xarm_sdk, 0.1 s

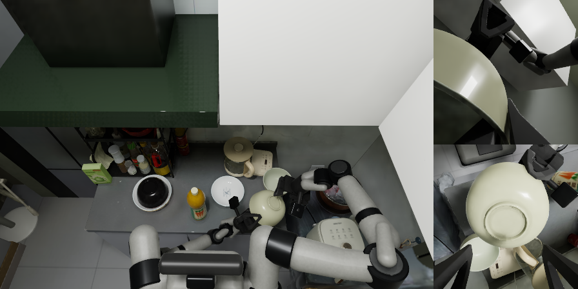R 292 -274 355, 0 36 -93, 24 91 35, 68. L 248 -190 270, -5 -58 81, -67 63 40, 5. Camera -108 -43 1290, 56 2 -83, 1 -100 -2
right.set_servo_cartesian([292.1, -274.3, 354.8, 159.5, -5.0, 167.1])
right.set_gripper_position(645)
left.set_servo_cartesian([247.9, -190.1, 269.8, 26.2, -24.9, 35.1])
left.set_gripper_position(48)

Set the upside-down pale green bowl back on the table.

right.set_servo_cartesian([292.1, -274.4, 354.9, 159.5, -5.0, 167.1])
right.set_gripper_position(654)
left.set_servo_cartesian([244.5, -188.0, 273.2, 26.1, -24.2, 34.6])
left.set_gripper_position(0)
